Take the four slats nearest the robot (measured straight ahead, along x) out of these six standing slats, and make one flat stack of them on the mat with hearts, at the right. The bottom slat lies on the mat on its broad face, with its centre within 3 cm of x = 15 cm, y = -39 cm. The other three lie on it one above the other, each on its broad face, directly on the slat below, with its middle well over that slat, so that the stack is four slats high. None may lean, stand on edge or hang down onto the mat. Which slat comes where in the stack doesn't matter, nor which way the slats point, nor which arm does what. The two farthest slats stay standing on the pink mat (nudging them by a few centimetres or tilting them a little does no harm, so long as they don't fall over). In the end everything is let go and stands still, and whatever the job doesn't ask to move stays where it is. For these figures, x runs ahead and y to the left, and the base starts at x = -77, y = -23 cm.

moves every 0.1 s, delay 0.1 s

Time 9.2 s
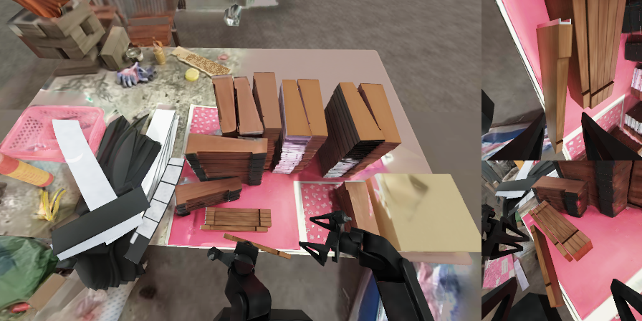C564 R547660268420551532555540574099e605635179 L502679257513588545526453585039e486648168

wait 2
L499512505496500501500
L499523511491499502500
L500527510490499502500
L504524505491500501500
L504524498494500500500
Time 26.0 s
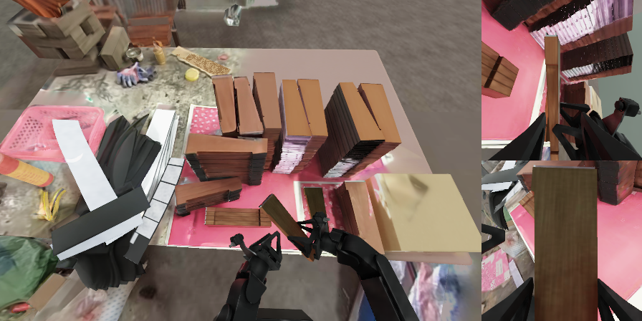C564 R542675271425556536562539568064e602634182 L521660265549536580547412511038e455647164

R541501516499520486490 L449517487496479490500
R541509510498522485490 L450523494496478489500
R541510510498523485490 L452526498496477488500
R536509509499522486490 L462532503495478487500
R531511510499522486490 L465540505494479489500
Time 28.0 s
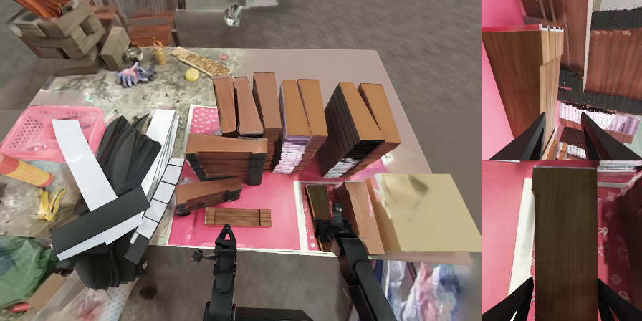C564 R575691281499581558600500501064e595638180 L485679273500534594501406534038e468654153

hold
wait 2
R500507500499499502490 L500510501
R500514501498498503490 L501520503
R502516500 L501528506
R503513500 L501522510
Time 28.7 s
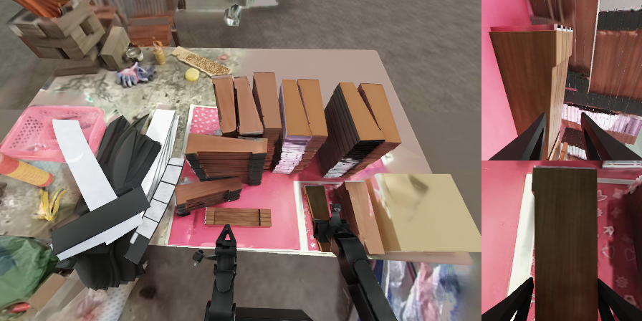C564 R574695281497582558600501503064e595638180 L485684273500533594500406533038e468653154

R500509501 L500513512
R499505501 L500511510
R498501502 L500512506
L501511504
R499500501500501501524 L501511497
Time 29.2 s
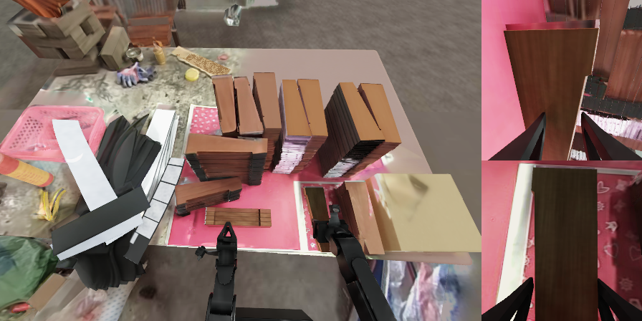C564 R575698281498582557600501503064e595637182 L485691277500533594500406533038e469652159

R499501500500501501524 L501517491
R498499500500500501523 L501516490e495500497
R500497499500500501507 L501513493497501501500e494500499
R501487499 L500513487496502503500
R502478498 L496512482497501502500
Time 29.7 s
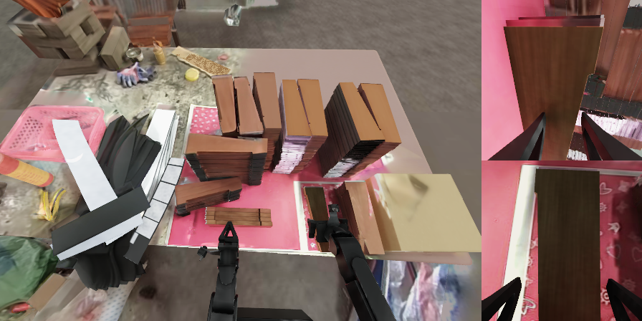C564 R574697282497582557600501504090e594637182 L487691277500531595498405531038e469652159

R504474498 L496512477497501502500
R506480493 L495512475497501503500
R511495490 L495510477497501503500
R514504492 L494508479498501503500
R514508493 L493506487498501503514
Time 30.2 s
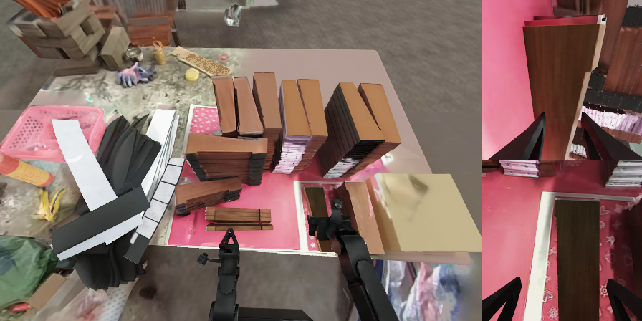C564 R570685283494581559600503505090e595638180 L488691270501532595498405532038e469654153

R514509493 L493503493498500503514
R513509493 L492497499499500503508
R514509492 L493494501
R510507494 L493495501
R505504497 L493496501
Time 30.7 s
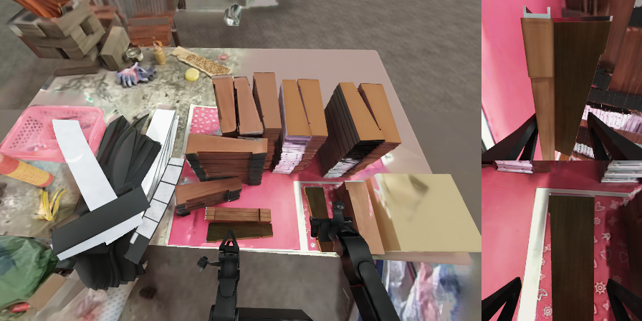C564 R573686282496581558600502504090e596638179 L487693268501535594498406535052e469654151

L493496501
L493495501
L493495501
L493495501
L494497500
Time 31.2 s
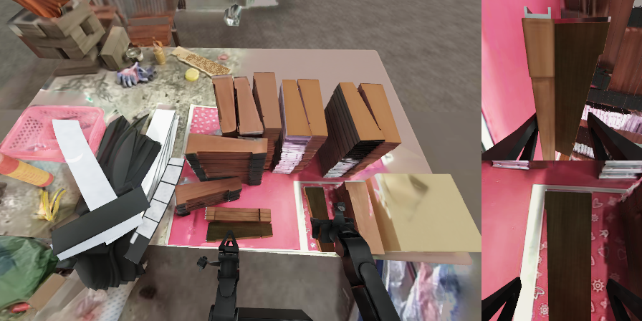C564 R574687281496582558600502504090e596639179 L487692268501535594499406535052e468654151

L497499500
hold
hold
hold
L498504500497500500486
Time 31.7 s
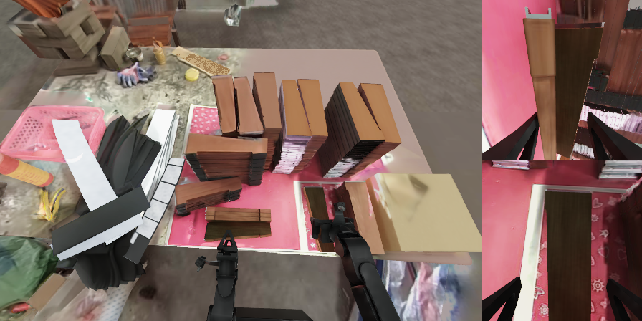C564 R574687281496582558600502503090e596639179 L486692269500534594500406534052e467654151

L497507500494501499486
L497506502493500499479
L497504503493500500487
R499491498 L500501503496500499469
R498483496500498501500 L499496506500499499477
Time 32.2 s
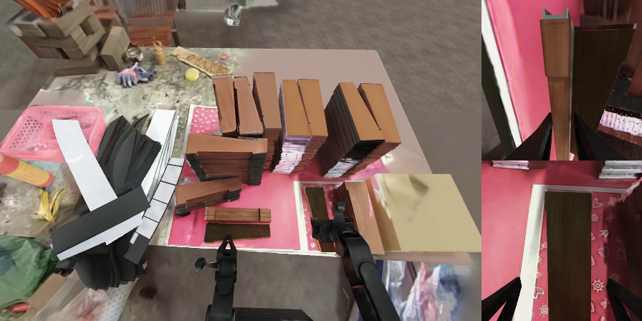C564 R573687281496582557600502503090e597639178 L485698266501546589502411546020e466654151

R494476496502492505500 L499496506501499499483
R495476496503489507500 L500498504500500499484
R496476494504488508500 L501485498500500499485
R490477492503486510500 L501472493
R486478491503484510500 L504451490503499499490
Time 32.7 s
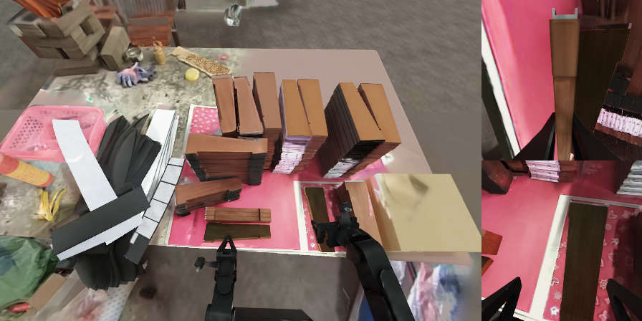C564 R569676278477578557597513521090e602639175 L485695266501547588502412547016e466654151

R484478492504484511500 L507444485503499498490
R484481491503484511505 L518431489505503499490
R483483491503484510505 L527425492506507500490
R482485493503484510500 L543426500509516504490
R481486495502484510500 L552433506510522507490
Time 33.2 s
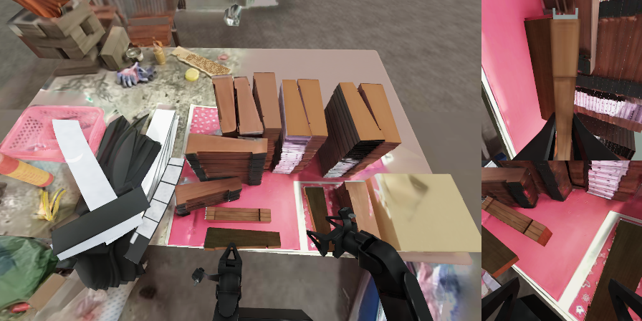C564 R557666272444566549580529552094e607638174 L492670258506547588507412547016e465655146

R483491499501486509500 L558458516509527510490
R482489502502486509500 L561468529511529511490
R481494501501487508500 L554497531508528512490
R481500502500488507500 L544523529505527513490
R481510502499493505500 L526538523501521512490
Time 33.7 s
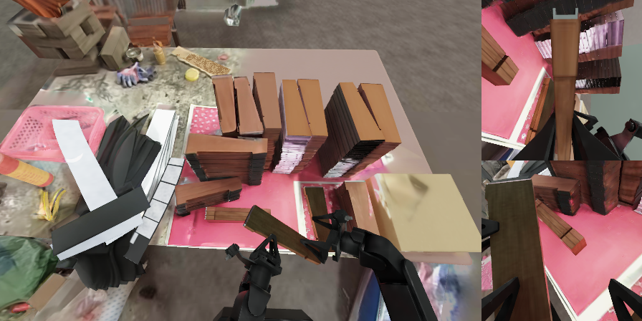C564 R548661269422553534557538573094e607635179 L523656265543535583539410518016e458648163

R482519503 L515536521501516511490
R477525498 L504520515501507506490
R475525496 L499506510
R479518498498499500496 L499496506
R483512499 L500494506
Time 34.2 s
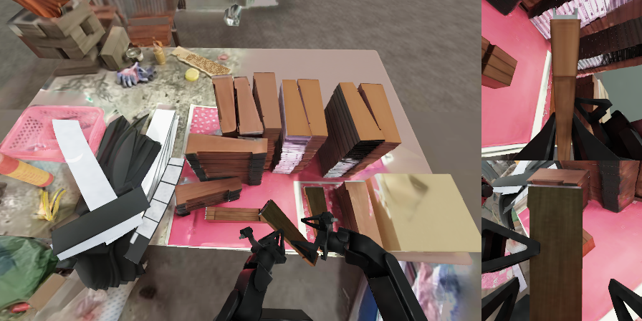C564 R542671269420551532554540574094e604633183 L529668269554541574552415509016e457643173

R487503501 L500494506
R490500501 L500494506
R491497503 L500494506
R491497503 L500495504
R491496503 L500497502
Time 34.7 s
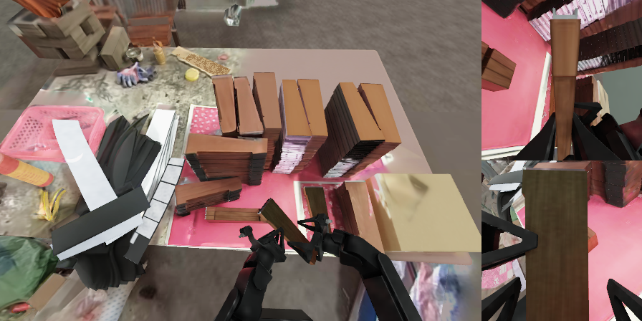C564 R540674268420551532555540573091e603633184 L529667270554540574552415508016e457642174

R491495503
R493495502
R497499501
hold
hold
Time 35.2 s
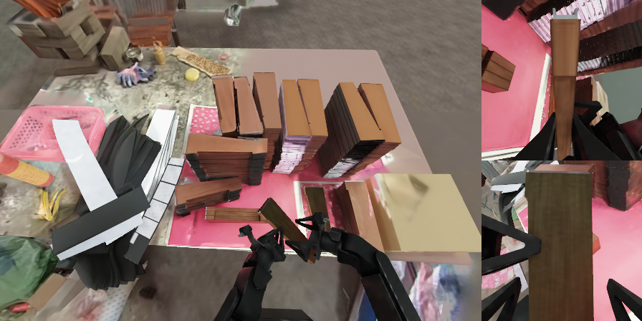C564 R538673269420551531554540574091e602632185 L529667270554540574552415508016e456642174

hold
hold
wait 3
R499499500501500500460
R499499500500500500460
R499499500500499500468
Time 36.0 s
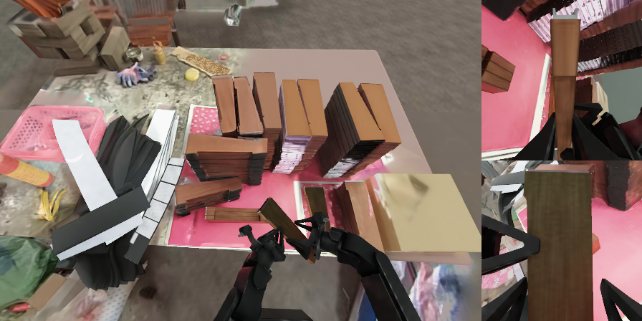C564 R538673269419550531553540574071e601632185 L529667271554540574552415508016e456642174

R504500502500501500480 L502499499
R504500502500501500480 L501499498500501500523
R504500502500501500480 L500499497500501500523
R508500506500501499490 L491494488500499499519
R512498511500502498490 L480495480499497499500
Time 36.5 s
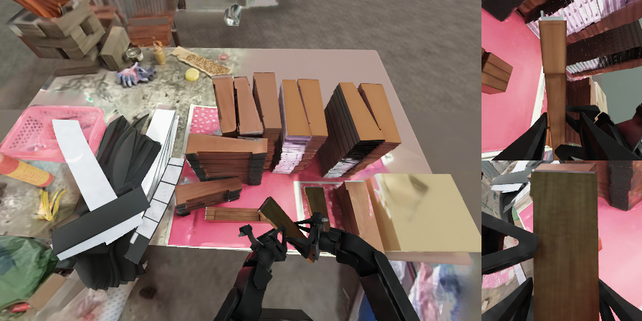C564 R537673269419550530553541574065e601632185 L529665271554539575551415508036e456643173

R522499517499509494490 L464497478499490495500
R530502517498514491490 L455506478497484493500
R535500514500517489490 L451516483496481491500
R537501512499520487490 L449518490496479490500
R536505507498521486490 L448524498496477490500
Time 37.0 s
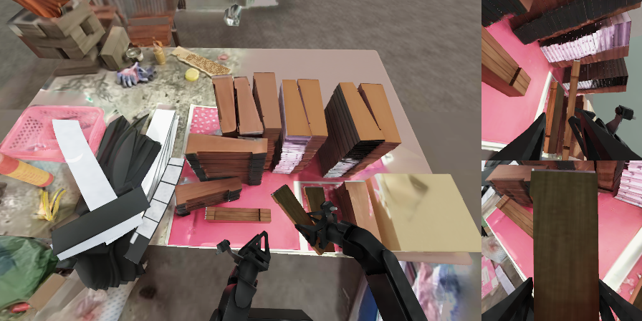C564 R550674278437564544575533557065e603632184 L511661266539533586538409518037e452647161

R536505507499522486490 L452527501496477489500
R532505508500522486490 L463534505494479487500
R528510506499521487490 L467542506493479488500
R517516503498518489490 L475545510493481490500e532508499
R507521501497516491490 L486544513494484491500e533505508
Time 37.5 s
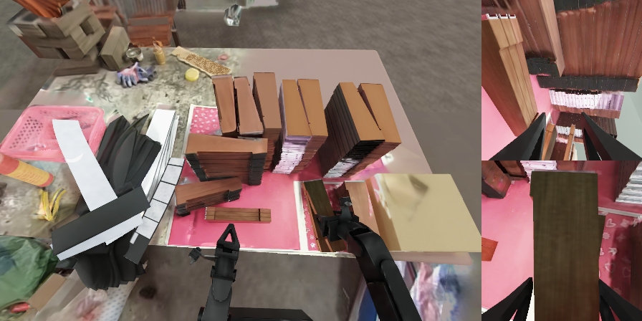C564 R572678284482579559598509517065e602636180 L488667272509529595510405528037e457651154

R501525499497511494490 L497538512494490494500
R500527498497507495490 L502528512496498498500
R499513500498503497490 L500519505
R495502502 L500518498496500500500
R493494505 L501513495497500499500
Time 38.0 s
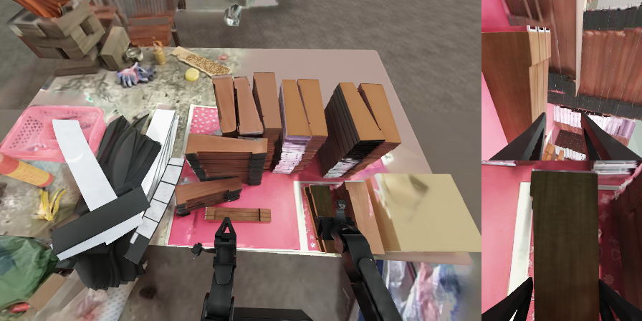C564 R576689283500583556600500500065e596636182 L485677278500531595501405531037e465651159

R494494505 L502511496
R493496503 L501511496
R493497501 L502511496
R494497501 L502508496
R497498501 L502506497
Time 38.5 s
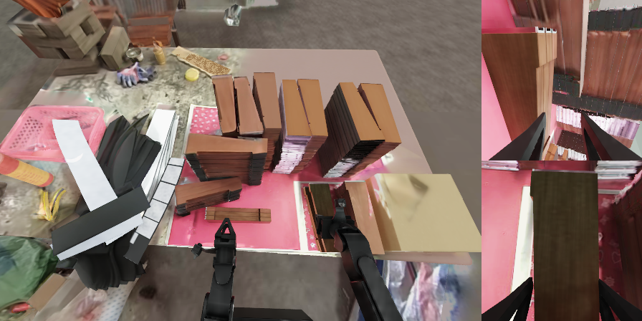C564 R575688284499582557600500500065e596636182 L485678278500532595501405532037e465651159

L502504498
L502503498
L501502499
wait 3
R499505501 L500511499499500501500
R499512501 L501521499
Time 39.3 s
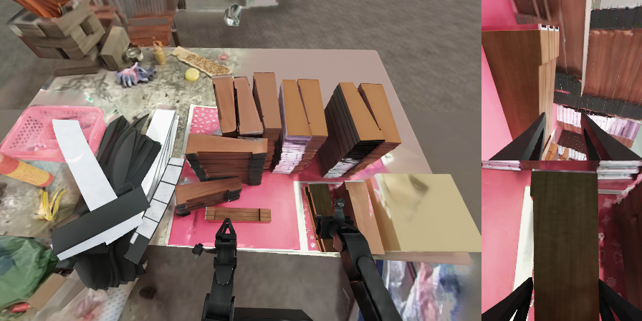C564 R575688284499582557600500501065e595636182 L485679278501533595500405533037e466651159

R499517499 L501526502
R500520495 L501524506
R500516496 L501514511
R500511497 L501508512
R499506498 L501508507
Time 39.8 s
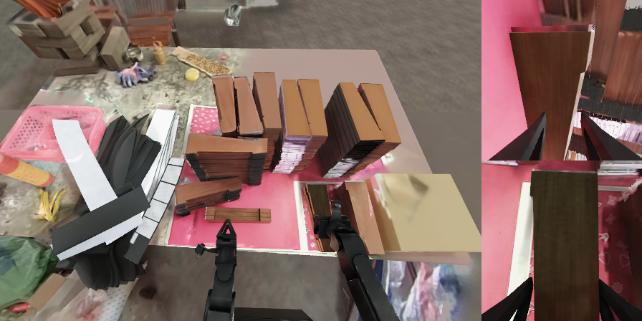C564 R575693284499582558600500501065e595635183 L485690279500534594500406534037e467651162

R499504499 L501510503
R500504499499500501523 L501512497
R500504499499500501523 L501518490
R500502498499500501523 L501517490
R501502496499500500507 L500514493497500501500
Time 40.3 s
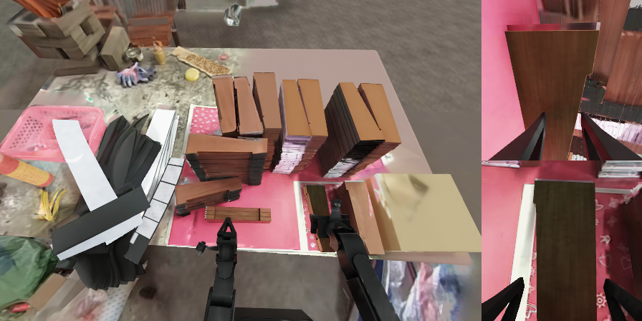C564 R574692285499581558600500502086e594635184 L485691280500531595500405531038e467650164

R501493495 L501514487496500501500
R501484494 L501513481496501501500
R503478495 L501513476497501501500
R506485490 L500512475
R511499488 L499511477
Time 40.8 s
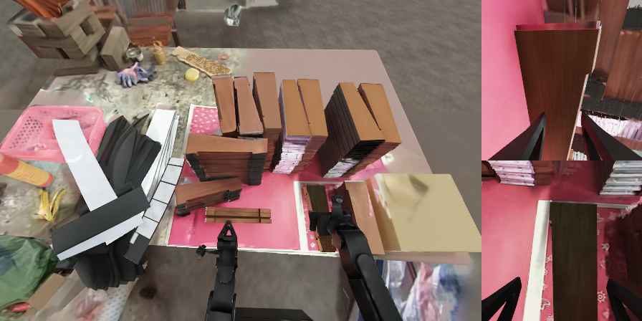C564 R571682286496581559600502503090e594635184 L486691277500531595499405531038e467651160

R513508490 L498509479
R512512491498501498500 L497506486498500501514
R512513491497501499500 L497502493499500501514
R511513490497501499500 L496497499500500501508
R510511492 L496493502e491498501
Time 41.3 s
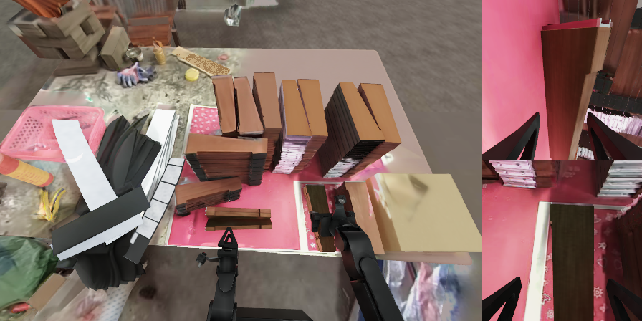C564 R572681285497581559600502503090e595636182 L486694271500534594499406534051e467653155

R504506496 L496493502e492498501
L497493502
L492493502
L492494502
L492494502
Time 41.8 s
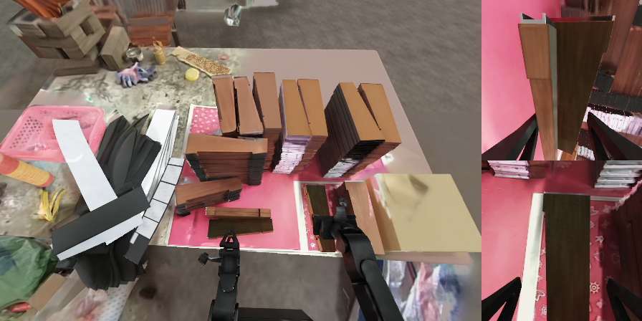C564 R574683283498582558600501502090e596637181 L487693271501535594498406535051e467653155

L494496501
L497498501
hold
hold
hold
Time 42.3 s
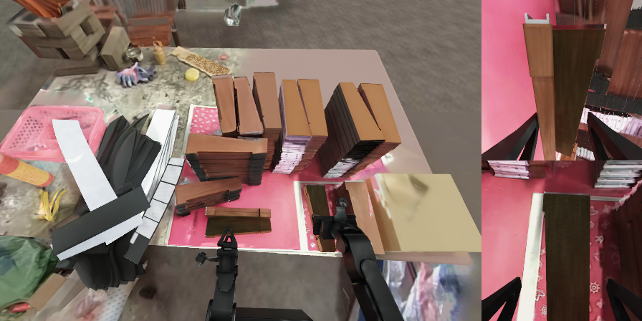C564 R574683283498582558600501502090e596637181 L486692272500534594500406534051e465653155

hold
L499502501497501500486
L499504502493502500486
R499493498 L499502503493501500479
R498484496501498501500 L499497506495500500487
R494475496504493505500 L501494507498500499470
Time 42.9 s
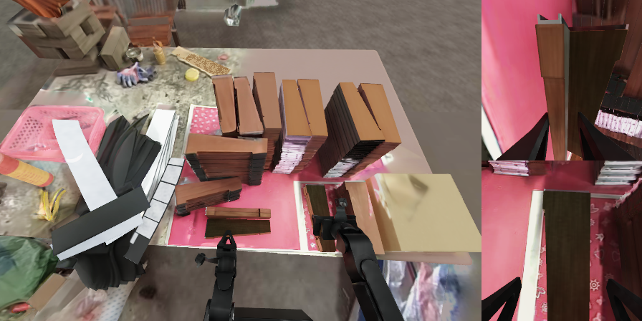C564 R573682283497582557600501503090e597637180 L485697270501544590502410544027e464652155

R493477492504489508500 L501494506501500499477
R491481487503487509500 L500496504501500500484
R489480487503486510500 L500497504501500500485
R485480487504485511500 L502485497501500499485
R484482487504484511500 L503473490
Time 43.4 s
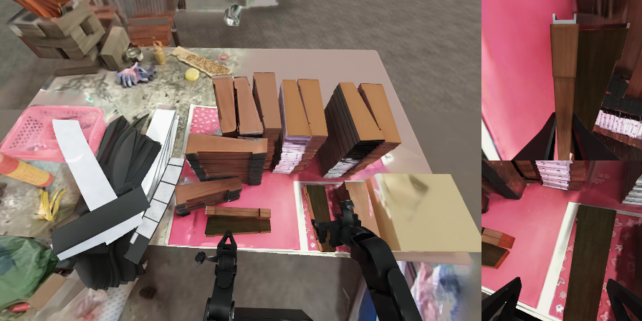C564 R566670279471577557595516526090e603638177 L485696270501546589502411546016e464652156

R483486485503484511505 L511452487504505501490
R483489485503484511505 L517448482504510503490
R481491485503484511500 L532442487507517506490
R481495486502485510500 L543439492509522508490
R481500489501486510500 L555450498509527509490
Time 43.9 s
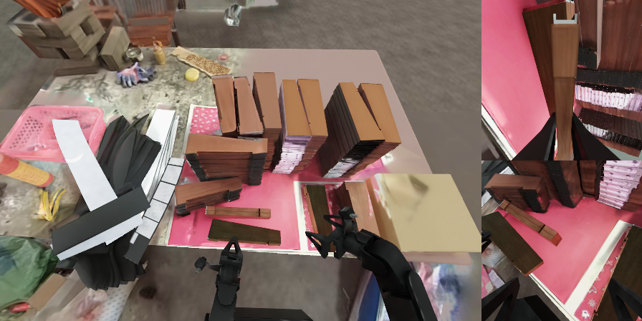C564 R554661272439563548576531557094e608637175 L494677263514545588516411543016e459652151

R482501492501486510500 L560459505509528510490
R483502496500488508500 L557471516508527511490e497485541
R483499501501489507500 L555478522508526510490e504483546
R482508502501494505500 L544497521505520507490
R484520501 L535511519502516508490
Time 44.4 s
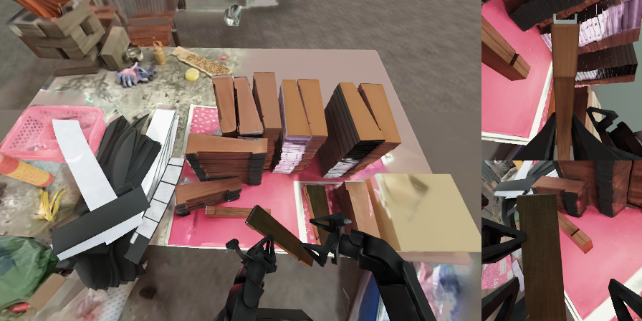C564 R546661268420550534556538574094e607635179 L522663265548538579546412514016e454647164

R478527496 L517512511500507505490
R473526494498498501500 L506503507
R477522495497498501496 L505496503
R482515497 L506495503
R488506500 L506495503
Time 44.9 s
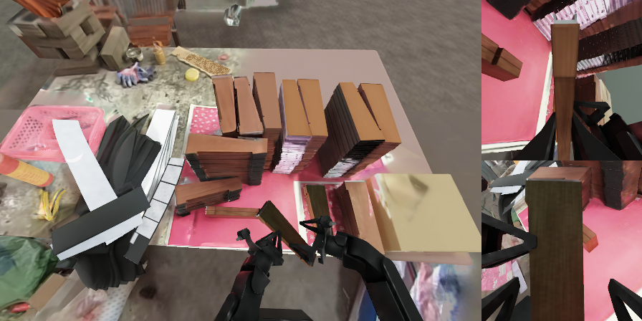C564 R541672267420550533555540573092e604635181 L527668268553541574554416508016e455643171

R489499501 L506495503
R489495502 L504495503
R489495502 L502495503
R489495501 L500497502
R489496501
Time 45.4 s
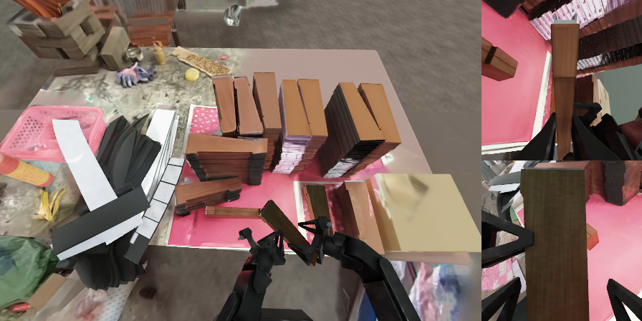C564 R540674267420550533556541573091e604635181 L529667268554541574553415508016e456643172

R491497501
R496499501
hold
hold
hold
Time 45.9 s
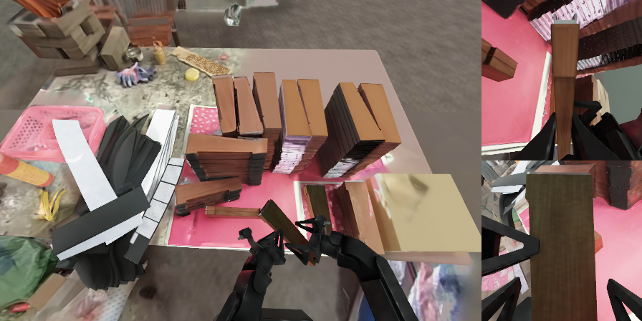C564 R538673267420550532555541573091e602634182 L529667268554540574553415508016e456643172

R500500500500500500460
R500499500500500500460
R500499500500500500468
R501500501500501500480
R501499501500501500480 L499499499500501500523
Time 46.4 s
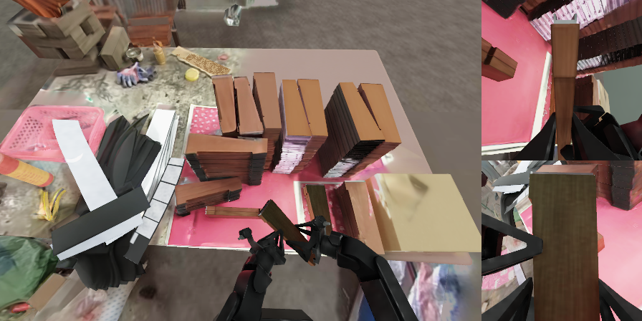C564 R538672266419549532554540574065e602634182 L529667268554541574553415508016e456643172

R501500501500500499480 L498498498500501500523
R508499507500502499490 L491495492500500500519
R514497513500503498490 L482495485
R527496521499512492490 L474494478
R537500523497519487490 L468496472
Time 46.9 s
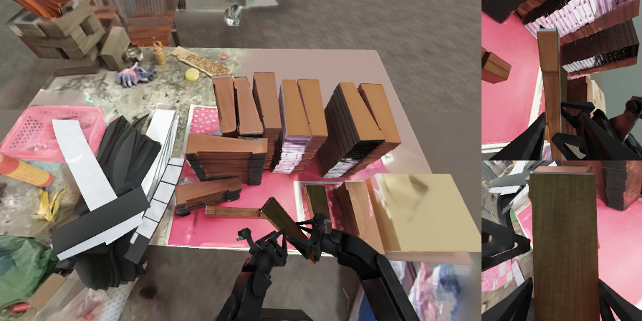C564 R540673270423554535560540570065e602634182 L527661267554538575552415506038e454643170

R541493519499522486490 L467501469
R544496515498525484490 L469501469
R544501512498526483490 L473499473
R542503512498526483490 L475500475
R534508511498524485490 L483505483
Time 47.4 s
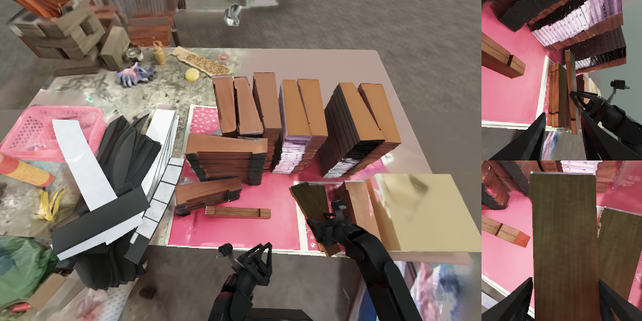C564 R564675281467576556594518530065e602636179 L515655257554537575552414505038e443643161

R521514508498521487490 L490509489
R508522504497514492490 L495511492497500501500
R503525503496509495490 L495512492497500501500
R503512504498505496490 L495512493497500501500
R499500504 L495513493497500501500
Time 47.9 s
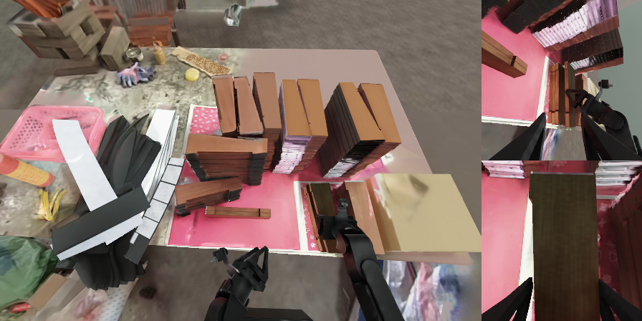C564 R575684283500582557600501499065e597637181 L513654255555537575551414505038e440643159

R497495504 L494511494
R497495504 L496507496
R497495504 L498503498
R497495504 L500502499
R497496503
